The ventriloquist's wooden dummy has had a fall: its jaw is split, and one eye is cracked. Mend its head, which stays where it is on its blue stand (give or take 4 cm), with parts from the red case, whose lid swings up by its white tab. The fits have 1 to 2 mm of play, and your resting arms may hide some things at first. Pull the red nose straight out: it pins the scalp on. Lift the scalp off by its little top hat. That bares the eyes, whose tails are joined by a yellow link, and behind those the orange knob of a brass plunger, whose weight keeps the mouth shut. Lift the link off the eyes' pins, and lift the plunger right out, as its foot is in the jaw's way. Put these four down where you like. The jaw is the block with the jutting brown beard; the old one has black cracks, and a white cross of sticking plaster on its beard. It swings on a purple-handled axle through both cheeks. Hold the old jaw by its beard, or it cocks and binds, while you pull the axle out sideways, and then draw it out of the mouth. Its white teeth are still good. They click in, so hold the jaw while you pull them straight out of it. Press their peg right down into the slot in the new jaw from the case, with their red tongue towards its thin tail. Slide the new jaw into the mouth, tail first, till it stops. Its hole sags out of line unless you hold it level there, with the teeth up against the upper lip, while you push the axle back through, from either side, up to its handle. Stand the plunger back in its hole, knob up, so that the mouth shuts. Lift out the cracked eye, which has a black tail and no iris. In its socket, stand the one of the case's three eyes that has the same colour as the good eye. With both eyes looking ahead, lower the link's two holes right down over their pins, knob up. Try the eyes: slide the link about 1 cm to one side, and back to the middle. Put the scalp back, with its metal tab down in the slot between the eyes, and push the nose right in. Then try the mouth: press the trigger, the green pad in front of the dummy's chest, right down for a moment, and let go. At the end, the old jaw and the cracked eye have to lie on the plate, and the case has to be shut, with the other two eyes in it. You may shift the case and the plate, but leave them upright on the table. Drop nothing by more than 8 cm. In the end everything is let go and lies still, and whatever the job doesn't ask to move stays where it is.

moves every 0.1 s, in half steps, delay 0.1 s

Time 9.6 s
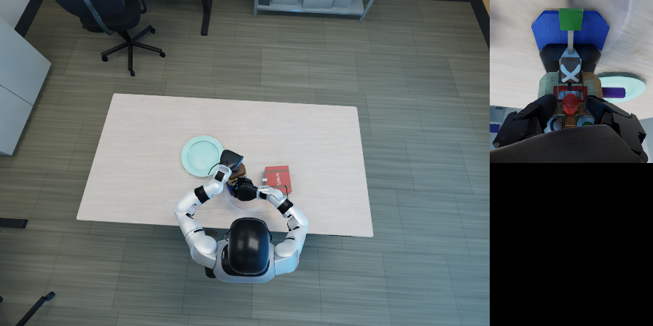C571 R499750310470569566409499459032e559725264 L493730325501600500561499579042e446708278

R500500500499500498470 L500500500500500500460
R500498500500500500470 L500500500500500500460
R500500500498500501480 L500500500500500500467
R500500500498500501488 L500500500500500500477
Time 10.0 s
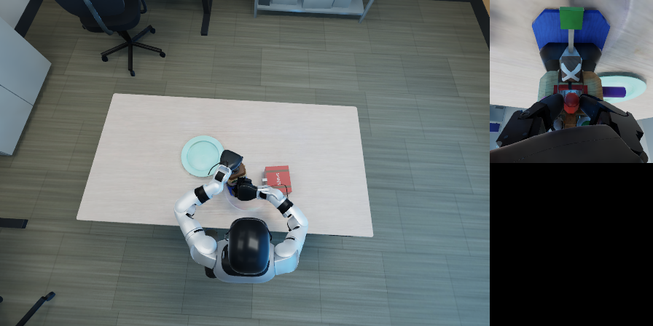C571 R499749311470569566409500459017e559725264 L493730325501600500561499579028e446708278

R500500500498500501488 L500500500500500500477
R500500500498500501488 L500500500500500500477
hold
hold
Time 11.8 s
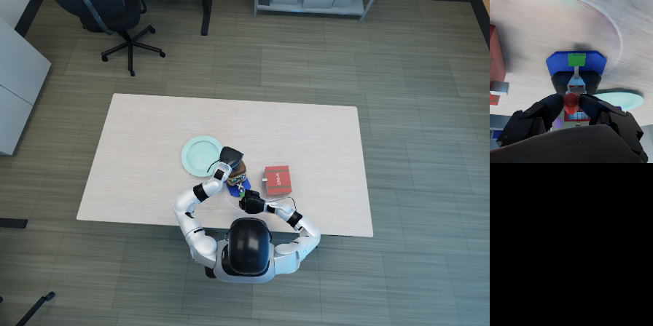C571 R509753295474571565407499464016e571725252 L492719324500600500561500579028e446702279

R522504486503508501490e520486480 L461434473494492494490
R523506488503508501490e520486483 L455456467495492492490
R524510485500508500490 L444478460495490492490
R523510481499510503490 L433490455495488492490
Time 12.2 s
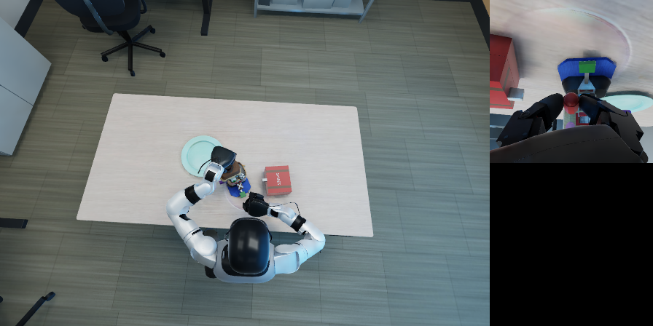C571 R514754293478571567405500470016e574723248 L483712319502600497555502583028e440698275

R517506487500506500490 L461490468496494493490
R516504488501506502490 L461488468496494493490
R520506490503506501490 L451492465496492493490
R526510486500510500490 L430494457494488494490
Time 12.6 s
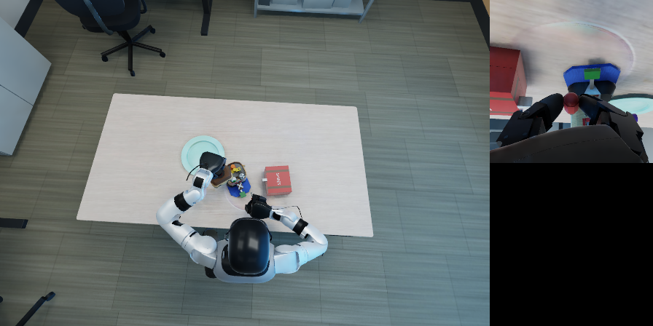C571 R517756291481572567403498474016e576723245 L473712313505600493550504587028e433697267

R518504491502506499490 L459490469498494494490
R517504489502506499490 L460486471500496493490
R520506487502508499490 L452490466497494492490
R528510485500510500490e514482484 L434490459496490493490
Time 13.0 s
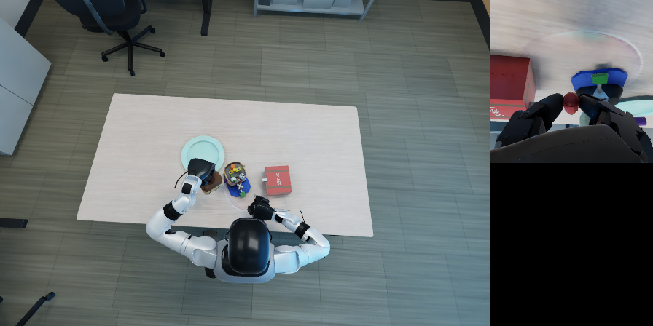C571 R520758289485572567402499479016e577721242 L462713306507599488544508590028e427695257

R518504491503506501490e510484494 L465480475503496493490
R516508488500506500490 L465476479507496493490
R517512482498506501490 L453484475505492492490
R525514479497508499490 L433502462498488494490
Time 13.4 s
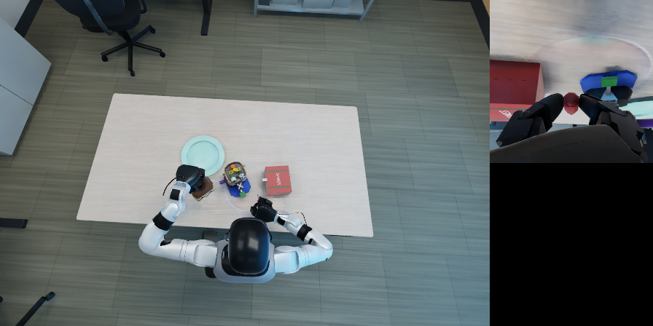C571 R524759288488572569401499484016e579720240 L455715300512598484540510591028e424696246

R518508484 L451488479506492498490
R516508485500506500490 L451502479504490500490
R519512485500506500490 L448522474499490498490
R523516483500508500490 L435540465494486494490
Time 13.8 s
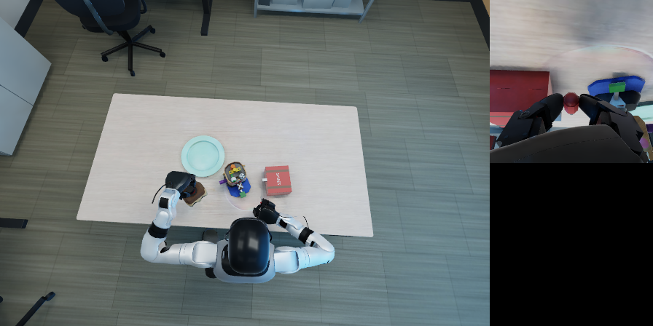C571 R527760287490572568401498487016e580719238 L447715296515598486536507593028e423703240

R519512488 L456524479497492499490
R519514488501506497490 L462534481496492500490
R520518487 L464550480496492500490
R524524485498506497490e504494495 L456570476493490497490
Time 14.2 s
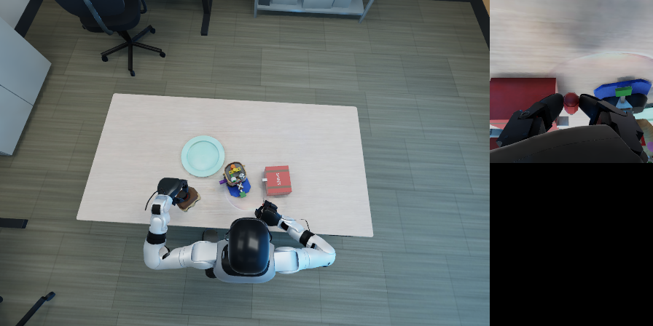C571 R530762285493573568400498492016e580718236 L438723291518597485529510595028e425710233

R517518489e503494501 L470546483494494499490
R515524486 L477550486494496499490
R514528484497504499490 L480564487494496499490
R515534483 L475584483493494497490
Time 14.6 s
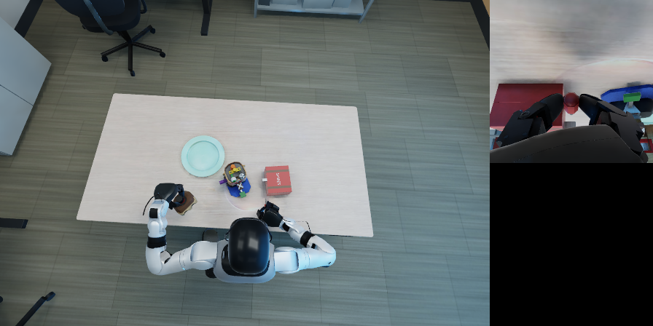C571 R533765284495573569400499495016e580719235 L434732289520597485525510596028e427714228

R509524485 L483560487493496497490
R509526487499500498490 L483560485493496497490
R506530487 L483568485493496497490
R508536486498502497490 L481580481493494497490
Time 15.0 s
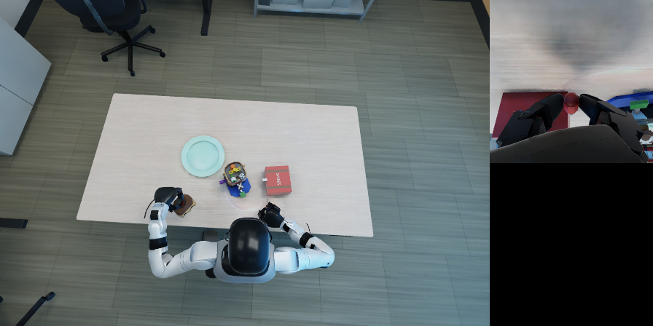C571 R534769284496572569400498496016e579720235 L430743287522596484522511597028e428717226

R506528484e497504507 L485562484493496497490
R505524485e498502508 L488550484494496499490
R504524483 L490544488494498499490
R505526485 L490544488495498496490
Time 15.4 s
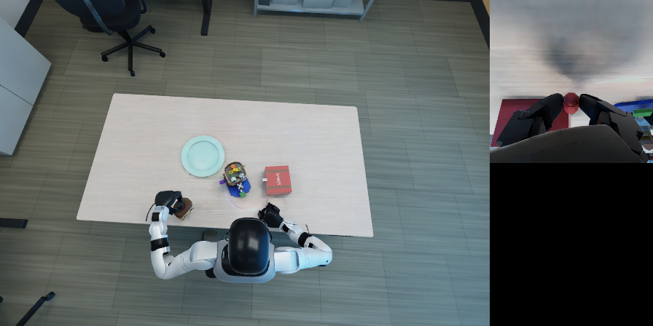C571 R534773284498572569400499497016e578722236 L428753285522596482519513597028e430719225

R501520487 L492538488495498496490
R501516487 L495530489
R501514487 L496524490
R501512487 L496520490
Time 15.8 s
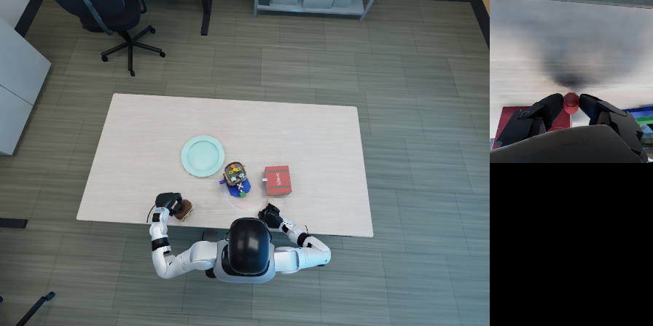C571 R534775284498573569400499498016e577723236 L426758285523596481518514597028e431720225

R501512487e501498509 L496520490498498497490
R501512487e502496511 L497520492
R502514485 L497520492
R505514482 L499514491
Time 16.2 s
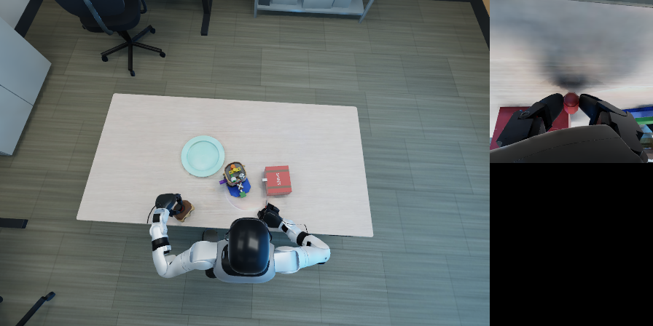C571 R534776284497572569400499497016e577723238 L425761284523595482517514597028e431721226

R503510486 L502508492
R501508487 L501504494
R501506487 L501502494
R502506489 L501502494
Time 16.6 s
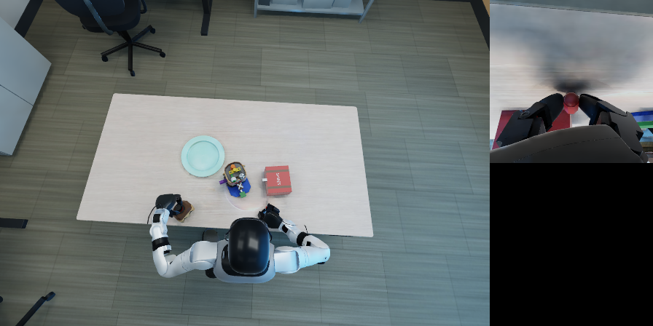C571 R534776283498573569400499497016e577724238 L425762284523595481517515597028e431721226

R501504490 L503502493
R502504492 L501502494
R502502496
hold
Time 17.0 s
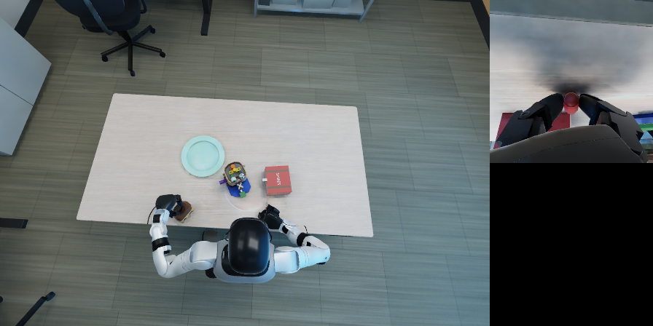C571 R534777282497573568400499497016e577724237 L425762283524595481518515597028e431721226

hold
hold
hold
R500500500500500500522 L500500500498498501540
R499500498500500500522 L500500500498498501540
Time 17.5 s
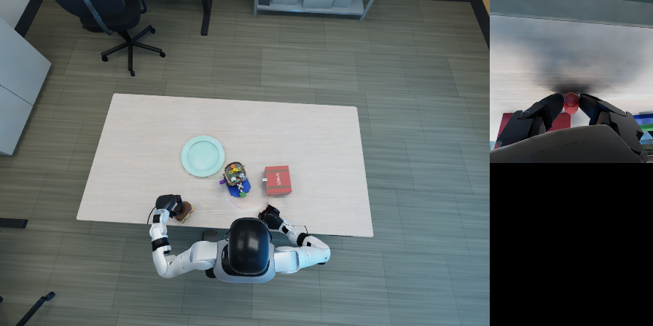C571 R535777282498573568400500497016e577723237 L425762283524595481518515597028e431721226

R499486487500500500517 L496478505498500501540
R500472474500500500511 L492456510500502500540
R499448465499504503508 L493446519503500501540
R495430465499510506507 L497450525504498502533
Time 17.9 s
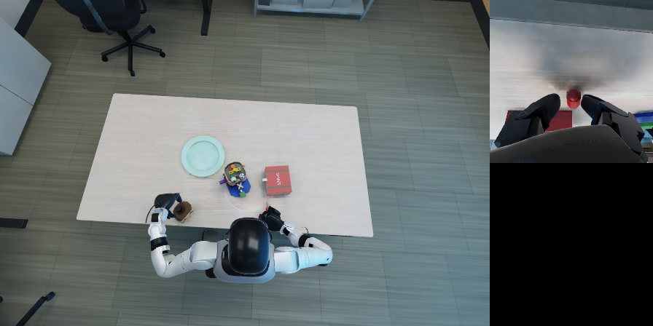C571 R535774279499574568400501497024e579721236 L424758284523595479518517597064e430720226

R492432472499510506506 L501462523504498502524
R488426493498520508506 L510474534506498506516
R490420511495532510505 L518488543505498508511
R493438512496528509505 L515496535505498508508
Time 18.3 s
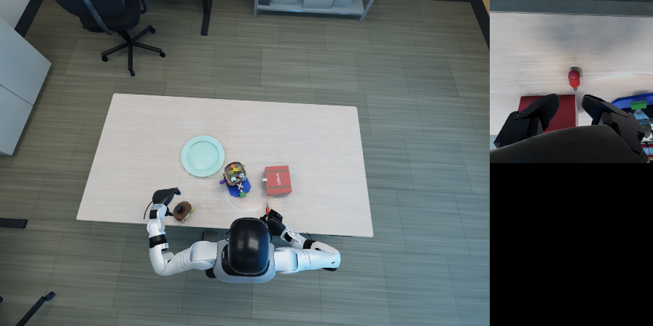C571 R535761276504575566400499508026e582713233 L426752290522596483517513598086e429719229

R494456520493532512505 L515502535502498511506
R496468531492536510505 L518500543506498513505
R496472543490544511505 L524500553507500515505
R497480547490544511505 L525502550505498516505
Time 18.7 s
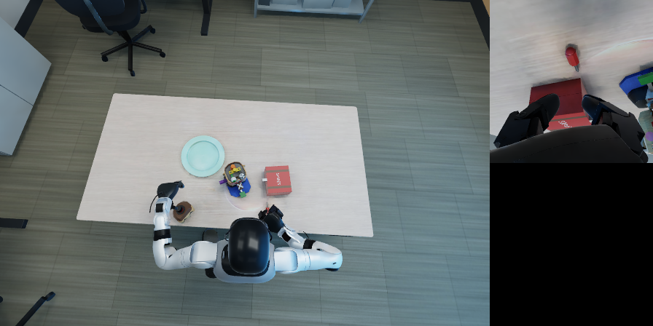C571 R535755279513577562403495526026e583712234 L429752297518597485516512598088e429720234

R500490548490544511505 L526502552505498516500
R501496549490546511505 L526502552504498514500
R502498551492546510505 L524502553505498516500
R506500553491546508505 L524504553507498515500
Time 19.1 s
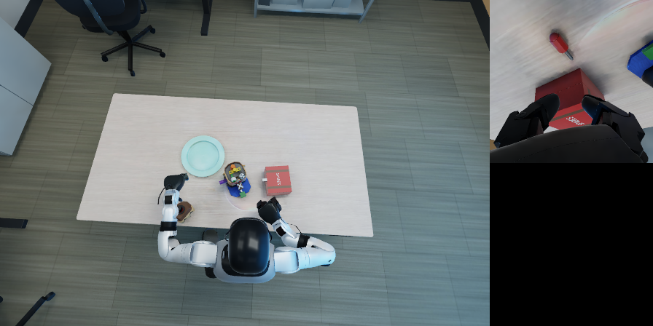C571 R533753289523582552416491553026e578721238 L435751307509599490516509598088e431723243

R508498554490546506505 L523506552505496516500
R507498552491546508505 L523504554505498516500
R507498552491546508505 L523504554505498516500
R508498554493548507505 L523506554507498515500
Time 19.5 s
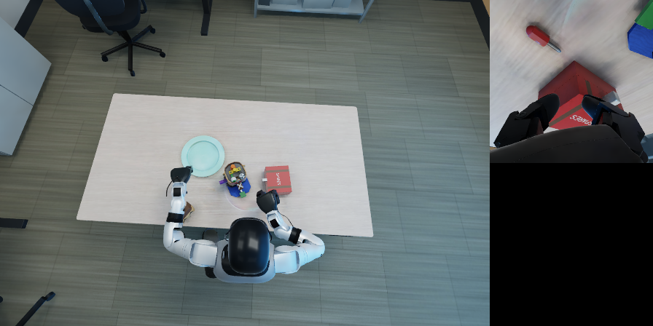C571 R533754297531587539433491573026e571728244 L439752316502600493514507599088e434725251

R508496554493548507505 L524514553508498516500
R508496554493548507505 L522520553508498516500
R508494554493546507505 L519534545506498517500
R508494554493546507505e450500556 L515542538506500517500
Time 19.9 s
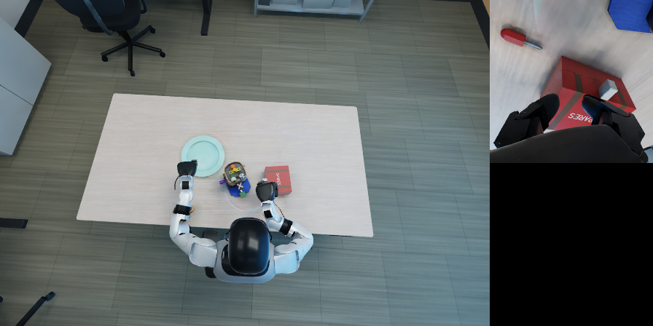C571 R533754304535590526452493587026e564732251 L443755324496600496513504599088e439726257

R509496551493544507505e453494553 L511546529507500515500
R506498543494540506505 L507538522508500512500
R502502532493532507505 L506530517505500508500
R505498523496520505505 L507514515504502507500
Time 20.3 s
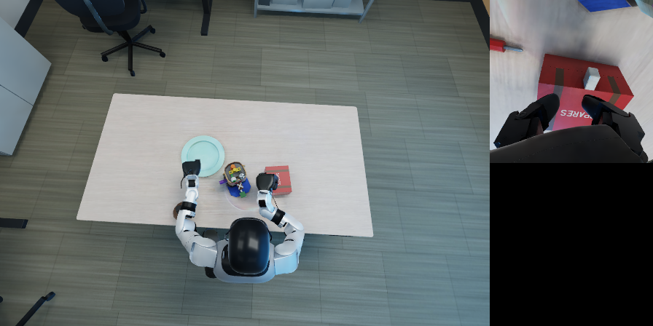C571 R534754313537592511476498597026e555732259 L444764327490599498511503599088e443728260

R507496522499516503505 L507510515504504507500
R501500521499514503505 L509508513504504507500
R497500521500516504505 L511510514506504506500
R498500520500514504505e482488523 L511508514505504504500
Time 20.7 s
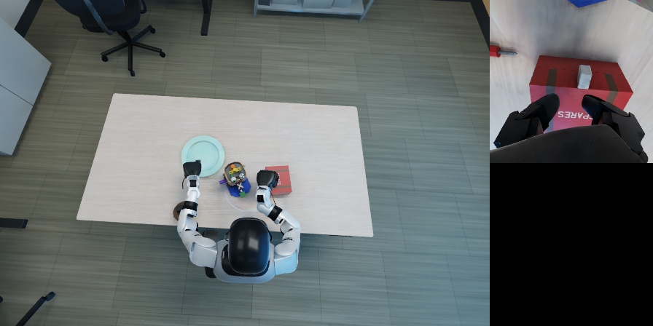C571 R534755315537593506485499599026e552732262 L444768327488599498511503599088e445729261

R498500520500514504505e483486522 L511506514505504504500
R497502518499512503505 L511506514503504505500
R497504514499510503505 L513506513503504505500
R496498512501506502505 L510500512503504505500
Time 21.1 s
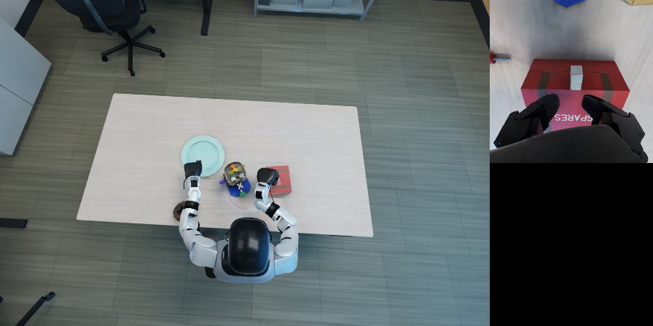C571 R535757317536593502492500600026e549731264 L444770328488599499511503599088e446729262

R496494509501502502505 L510494512505504504500
R495490508504500502505 L510490512505504504500
R494488509504500502505 L512490511505504504500
R494488509504500502505 L512490511504504502500
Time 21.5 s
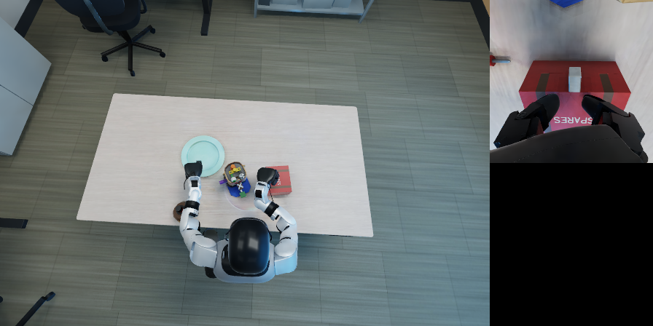C571 R535757318536593501494501600026e548731264 L444771328487599499511502599088e447729262

R495488508504500502505 L512490511504504502500
R496492505503500501505 L511490510
R497496502502500499505 L506494506
R497496502500500500505 L505496504
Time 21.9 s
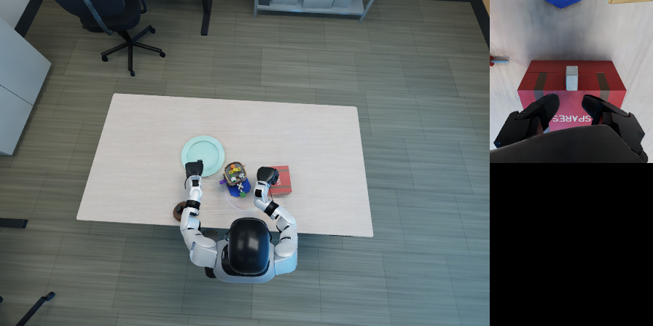C571 R534756318535594502494500600026e548730265 L445770329486599500512501599088e447729263

R498498501500500500505
R500500500500500500505
R500500500500500500505
R500500500500500500505
R500500500500500500505 L506516501
R500500500500500500505 L511532502
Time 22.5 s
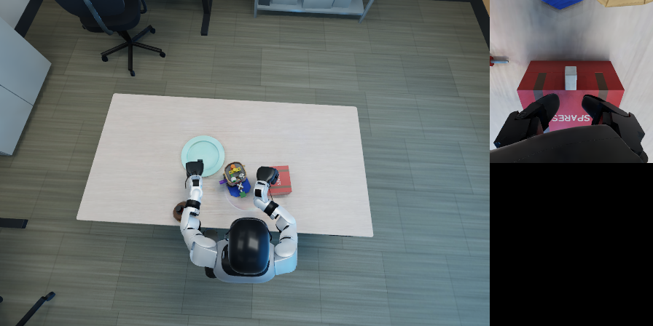C571 R534756319535594503494500600026e548730265 L446770330486599501513501599088e448730263

R500500500500500500505 L507542500
R500500500500500500505 L498542497
R500500500500500500505 L495530484495498503500
R500500500500500500505 L497520476492500503500
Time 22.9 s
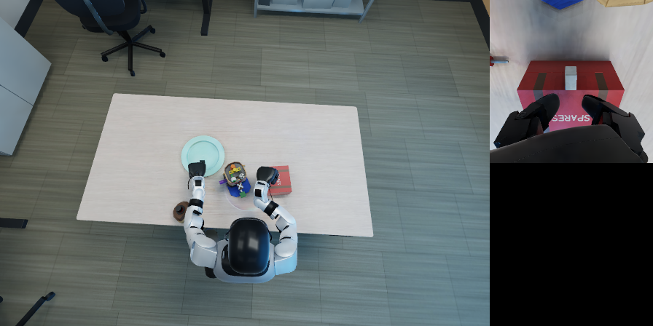C571 R534756319535594503494500600026e548730265 L447776330486599501512501599088e450731263

R500500500500500500505 L499510461494500502500
R500500500500500500505 L500510448491500501500
R500500500500500500505 L501508445494500502500
R500502500500500500505 L501506450491500501500
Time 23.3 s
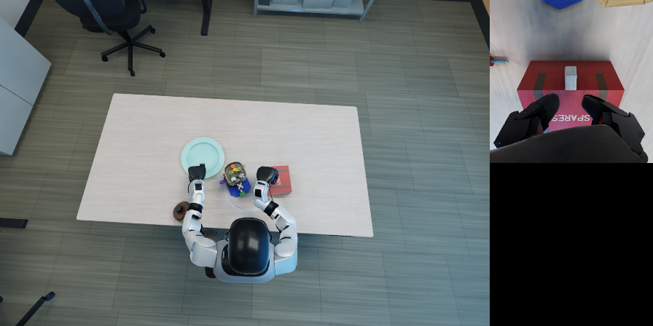C571 R534756319535594503494500600026e548730265 L447776325485599501512501599089e448732259

R500502500500500500505 L500508455493500500500
R500500500500500500505 L498508468493500500500
R502500499500500500505 L499510472
R500500500500500500505 L497510473494498502500
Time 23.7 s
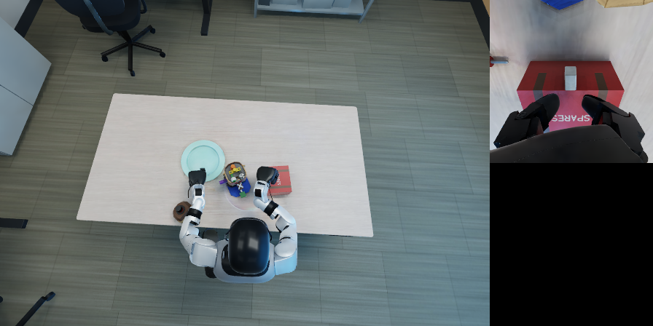C571 R534756319535594503494499600026e548730265 L448776319486599499513503599089e446734254

R500500500500500500505 L496510472
R500500500500500500505 L496508472494498502500
R500500500500500500505 L495508470494500502500
R500500500500500500505 L495508470
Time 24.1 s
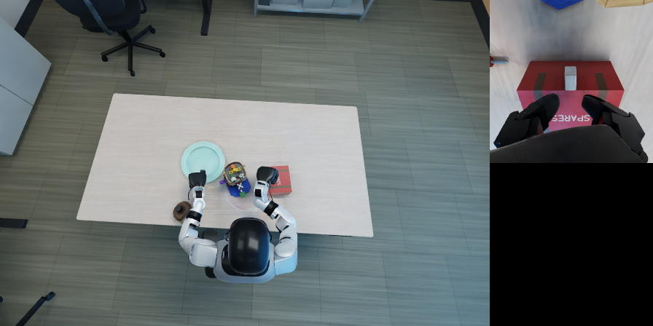C571 R534756319535594503494499600026e548730265 L448776316486599498512503599089e445734251

R500500500500500500505 L495510477
R500500500500500500505 L495510484
R500500500500500500505 L494510487
R500500500500500500505 L495510489
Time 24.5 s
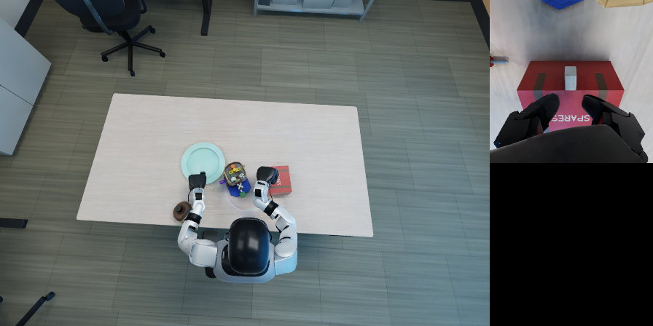C571 R534756319535594503494499600026e548730265 L448776314486599498512504599089e444734250

R500500500500500500505 L495510489
R500500500500500500505 L494510490
R500500500500500500505 L495508492
R500500500500500500505 L495508492
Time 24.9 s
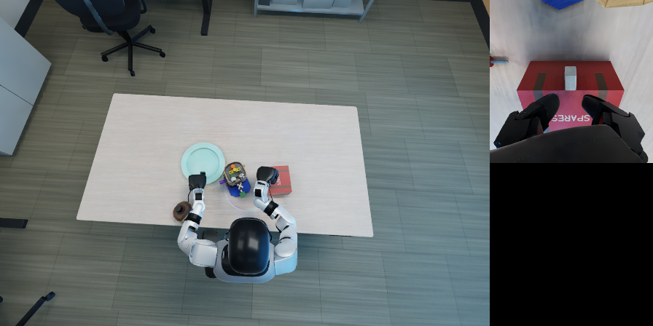C571 R534756319535594503494499600026e548730265 L448776314485599499513503599089e444734249

R500500500500500500505 L496506493
R500500500500500500505 L496506493
R500500500500500500480 L497506492
R502500499500500500480 L497506492
R502506499500498500486 L496506493
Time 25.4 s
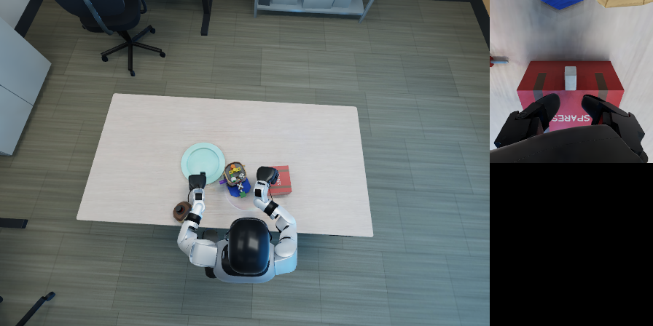C571 R534756319535594503494499600016e548730265 L448776314485599499513503599089e444734249

R500512500500498500495 L496506493
R497514499 L497506492
R499512498 L497506495
R499512498 L497506495
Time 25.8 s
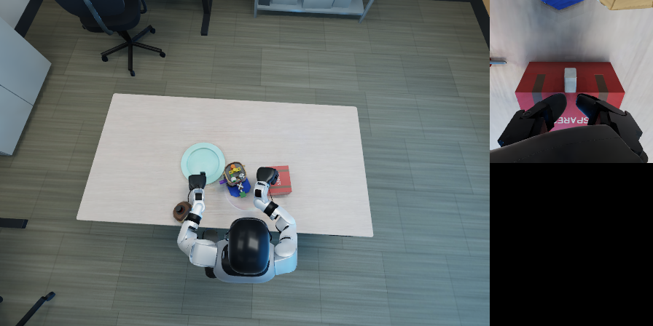C571 R534757319535594504493499600011e547731264 L448776314485599499513503599089e444734249

R500512500 L496506493
R500512500 L497506495
R502512499 L497506495
R499512498 L498506494
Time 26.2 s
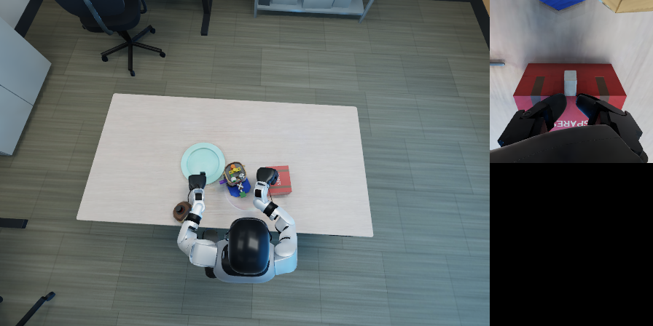C571 R534759319535594504493499600011e547731264 L448776314485599499513503599089e444734249

R499512498 L497506495
R499512498 L497506495
R499516498 L498506494
R500500500500500500500 L498506494
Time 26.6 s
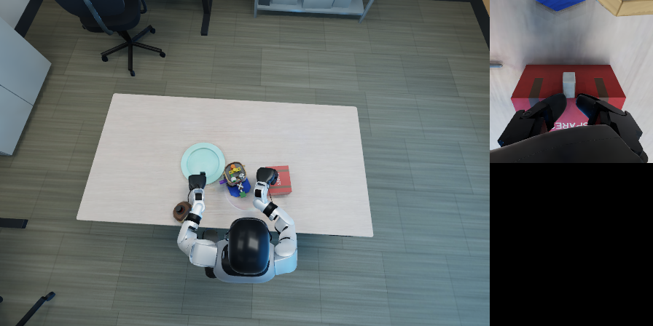C571 R534759319535594505493497600011e546732264 L448776314485599499513503599089e444734249

R500500500 L498506494
R500500496 L497506495
L497506495
L498506494
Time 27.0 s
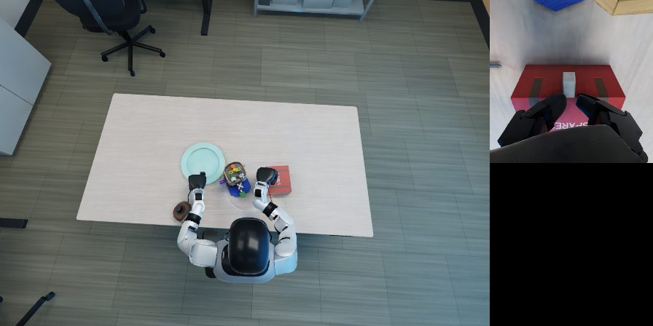C571 R534759319535594505493498600010e546732264 L448776314485599499513503599089e444734249

L497506495
L497506495
R493492500500500500529 L499478506497498499477
R486484500500500500529 L502450518499500498477
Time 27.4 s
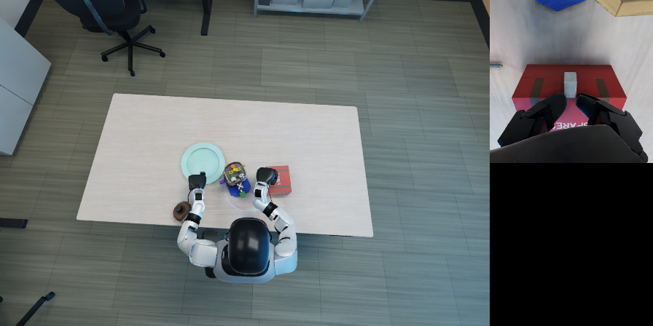C571 R534759319535594504493498600013e546732264 L448776314485599497513505599087e444734250

R486484500501500502522 L505452518501500497483
R483490499501500502515 L515434524508506495492
R480496498500500500510 L519416523510510494500
R477498498500500500508 L521398522510512494500
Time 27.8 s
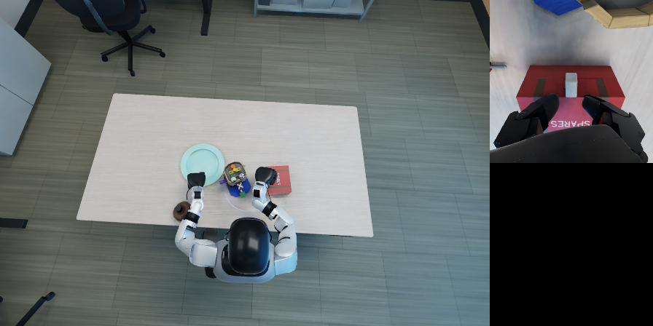C571 R532757319535594504493498600028e545731265 L448768314485599492514510599071e441732251

R483500499500500500507 L522418519510510494500
R486500500500500500506 L521418518510510494500
R487502501500502500506 L522412517510512494500
R483502499499502498505 L523396518512514492500
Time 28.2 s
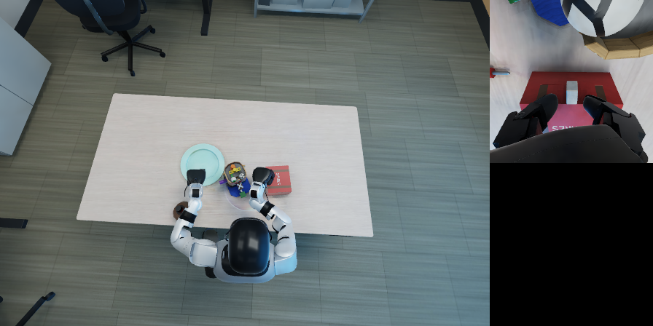C571 R529758318535594503494499600030e543731265 L450756315486599493520510598071e438728252

R486502500500502500505 L522416517512512492500
R494504502500500500505 L530420517509512492500
R498506501500500500505e499494506 L538420519509514492500
R501510502500500500505e500496504 L546408520511518491500
